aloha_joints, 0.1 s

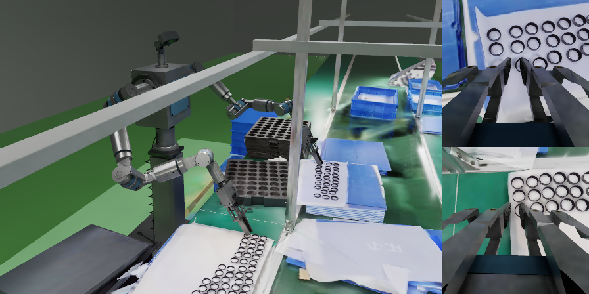R joints 128 -57 -112 -87 31 83 21, 572 -405 38, 52 -4 -85, -8 -100 -1, 18. L joints -137 -90 123 -54 -13 64 -19, 783 287 100, 54 -9 -84, -16 -99 1, 18. Camera 930 -1745 909, -31 89 -34, 94 33 0
[-2.388, -1.567, 2.138, -0.949, -0.235, 1.122, -0.328, 0.20, 2.232, -0.996, -1.958, -1.525, 0.547, 1.440, 0.371, 0.19]

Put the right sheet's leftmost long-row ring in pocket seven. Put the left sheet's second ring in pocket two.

[-2.391, -1.571, 2.138, -0.940, -0.235, 1.116, -0.328, 0.19, 2.231, -0.994, -1.960, -1.522, 0.547, 1.432, 0.365, 0.19]
